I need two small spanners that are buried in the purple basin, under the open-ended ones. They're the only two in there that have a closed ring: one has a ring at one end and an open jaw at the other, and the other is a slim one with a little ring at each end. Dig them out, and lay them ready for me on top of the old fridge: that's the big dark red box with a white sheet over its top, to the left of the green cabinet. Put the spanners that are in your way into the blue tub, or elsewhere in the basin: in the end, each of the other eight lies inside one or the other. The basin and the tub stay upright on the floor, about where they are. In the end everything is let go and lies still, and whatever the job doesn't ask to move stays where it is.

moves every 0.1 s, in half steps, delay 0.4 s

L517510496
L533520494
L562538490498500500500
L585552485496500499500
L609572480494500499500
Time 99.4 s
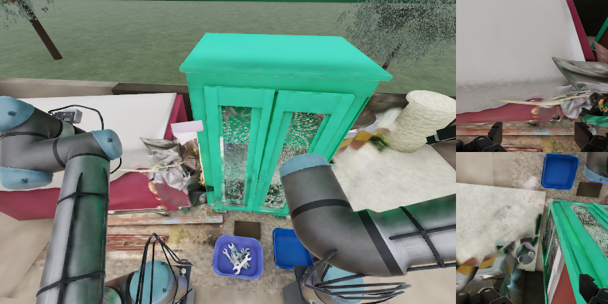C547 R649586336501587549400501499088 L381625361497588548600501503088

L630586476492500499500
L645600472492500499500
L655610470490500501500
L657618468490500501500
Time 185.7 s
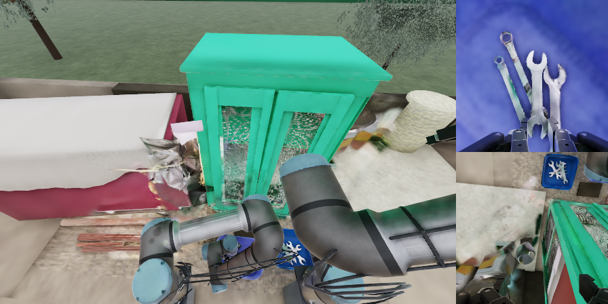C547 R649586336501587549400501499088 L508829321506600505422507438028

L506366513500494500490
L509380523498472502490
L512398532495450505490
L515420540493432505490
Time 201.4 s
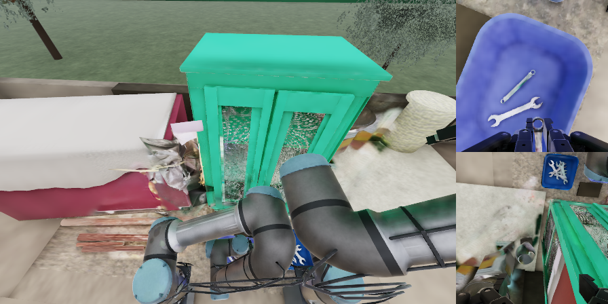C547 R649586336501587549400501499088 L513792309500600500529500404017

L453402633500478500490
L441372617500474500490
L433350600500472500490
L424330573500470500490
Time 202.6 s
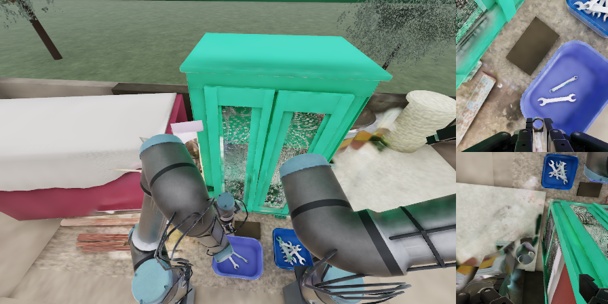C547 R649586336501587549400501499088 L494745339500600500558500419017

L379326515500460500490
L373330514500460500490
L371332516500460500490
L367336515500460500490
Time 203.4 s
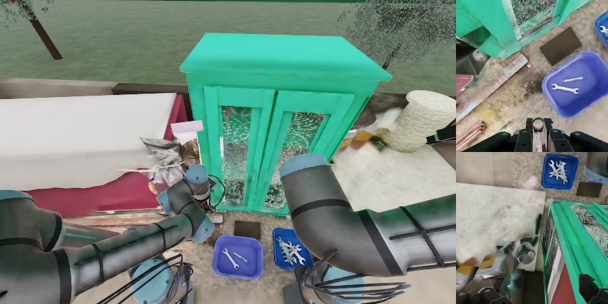C547 R649586336501587549400501499088 L467706343500600500580500440017

L355344516500460500490
L355346518500460500490
L354346520500462500490
L352350525500462500490
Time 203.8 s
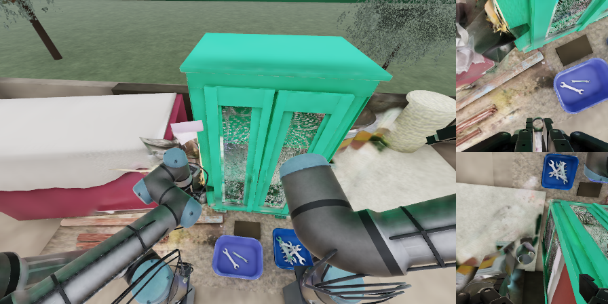C547 R649586336501587549400501499088 L451687345500600500589500455017

L351354533500464500490
L349362545500466500490
L348368555500466500490
L346378571500468500490
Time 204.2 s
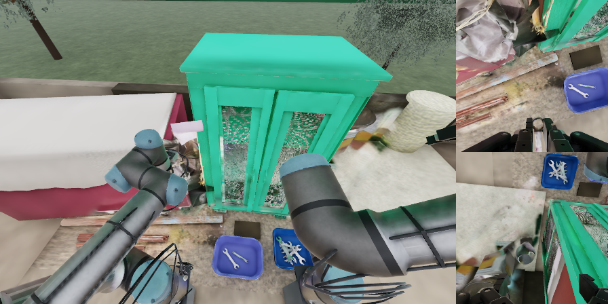C547 R649586336501587549400501499088 L431666348500600501596500472017

L346388583500468500490
L346402601500470500490
L348414614500472500490
L352430628500476500490
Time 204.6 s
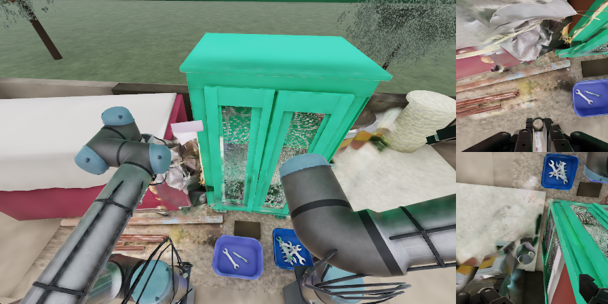C547 R649586336501587549400501499088 L413650355500600501599500486017

L357442641498478500490
L364460652498484500490
L368472661498490500490
L374486667
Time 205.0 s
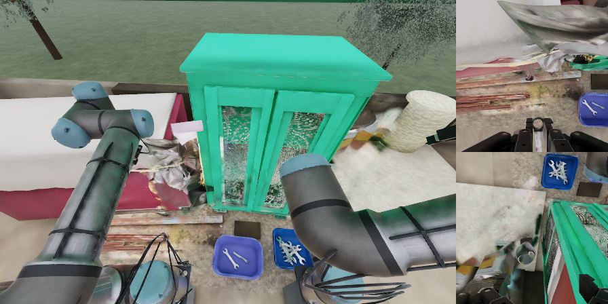C547 R649586336501587549400501499088 L397640366500600501600500496017

L379494672
L383500676
L385504677
L389508673
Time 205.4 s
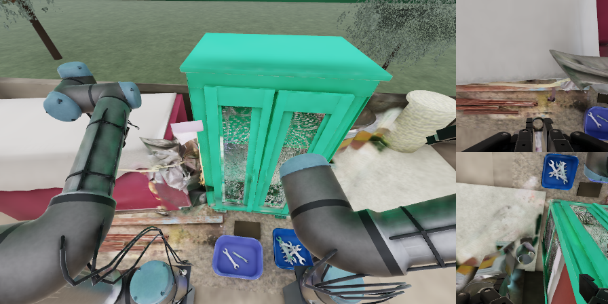C547 R649586336501587549400501499088 L379634387500600501600500503017

L394512668
L406528649
L416546632
L434568604
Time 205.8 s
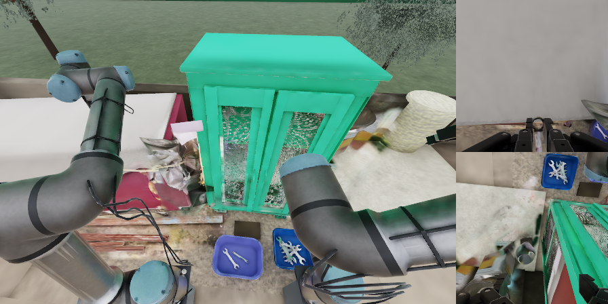C547 R649586336501587549400501499088 L365634408500600501600500503017

L447584582
L462590558
L475588541
L485574526
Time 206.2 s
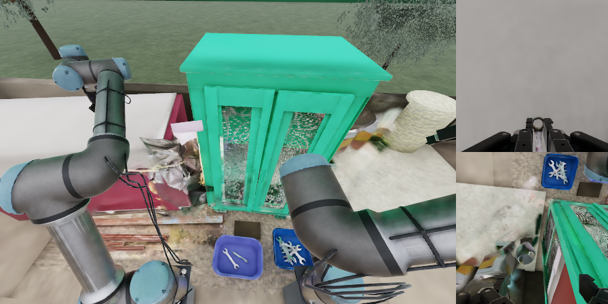C547 R649586336501587549400501499088 L355638425500600500600500503017

L490564517
L495544509500500500514
L497530506500500500513
L498518502500500500513
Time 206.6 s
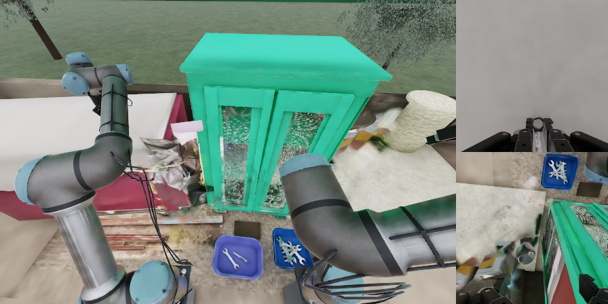C547 R649586336501587549400501499088 L351648430500600501600500503017

L500510502500500500513
L500506500500500500506
hold
hold
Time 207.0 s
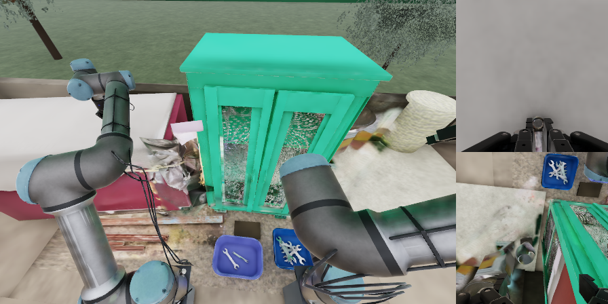C547 R649586336501587549400501499088 L351652431500600501600500503023

hold
hold
hold
hold
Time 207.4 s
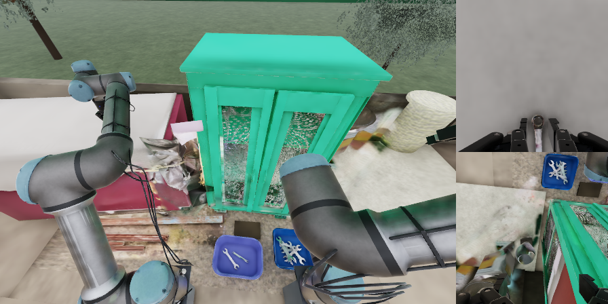C547 R649586336501587549400501499088 L351653431500600501600500503030

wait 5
L500478500
L500460500
L502430498
L503410494
L513408477
L523408463
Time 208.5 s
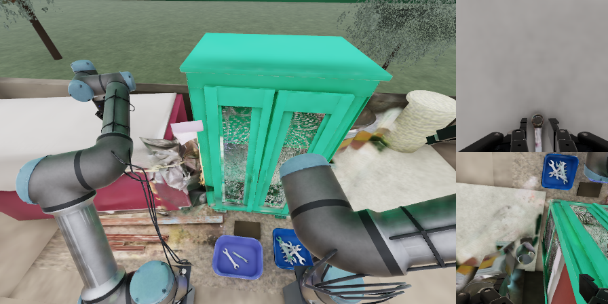C547 R649586336501587549400501499088 L351650431500600501600500503030

L543432433498500500493
L558448409500500500493
L576468379500500500493
L589486358
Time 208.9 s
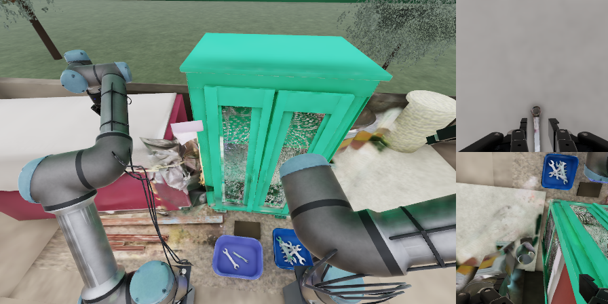C547 R649586336501587549400501499088 L352639429500600501600500503030

L599496343
L604502332
L607506326
L609508324
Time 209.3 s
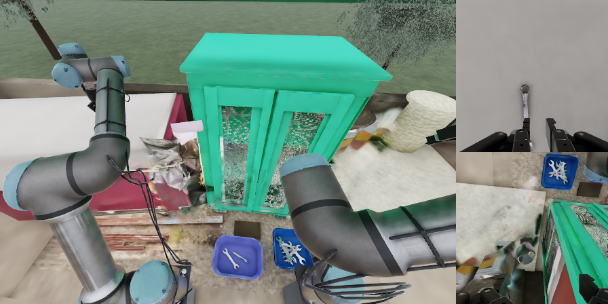C547 R649586336501587549400501499088 L359634418500600501600500503022

L613514327
L617518327
L622530334
L625540341
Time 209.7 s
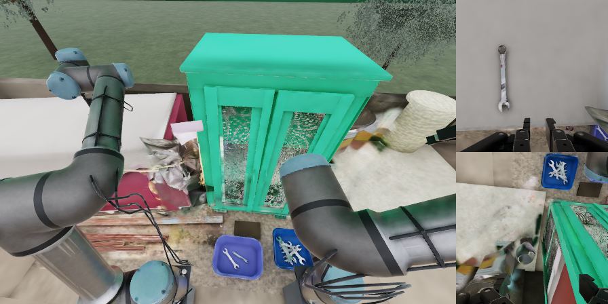C547 R649586336501587549400501499088 L372633398500600501600500503022

L632556352
L637566360
L641582373498504500500
L644592383498508500500
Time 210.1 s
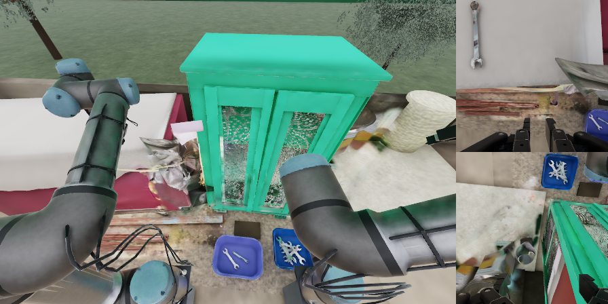C547 R649586336501587549400501499088 L388636375500600501600500503022

L646606400500518500500
L646616412500528500500
L647626426500538500500
L647634438500546500500
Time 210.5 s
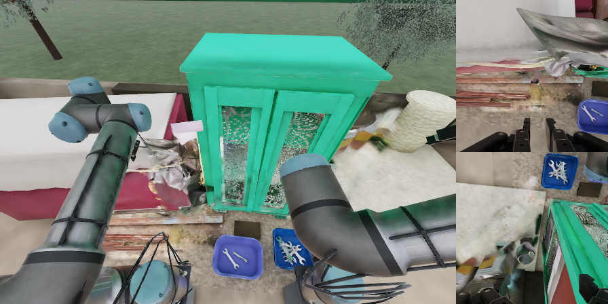C547 R649586336501587549400501499088 L403643361500600501600500502022

L645642452500552500500
L644646462500558500500
L643650468498562500500
L643652472498564500500
